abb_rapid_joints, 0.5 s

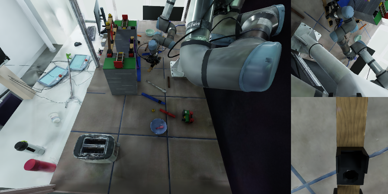R joints 20 -33 83 -118 108 10, 314 -5 76, -16 -30 -94, 88 -48 1, 31. L joints -139 -149 -131 -250 -131 62, 84 391 776, -1 -78 -62, 57 -51 64, 38. Camera 384 1118 1019, 2 -57 -82, -100 -5 1
T_ROB_R: MoveAbsJ [20.1,-33.2,83.5,-117.7,107.6,9.8], vmax, fine, tool0;
T_ROB_R: g_MoveTo 31.0;
T_ROB_L: MoveAbsJ [-139.0,-148.7,-131.5,-249.7,-131.1,62.2], vmax, fine, tool0;
T_ROB_L: g_MoveTo 38.1;

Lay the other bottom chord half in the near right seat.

T_ROB_R: MoveAbsJ [20.6,-33.0,84.1,-118.6,107.5,8.6], vmax, fine, tool0;
T_ROB_R: g_MoveTo 0.0;
T_ROB_L: g_MoveTo 38.4;
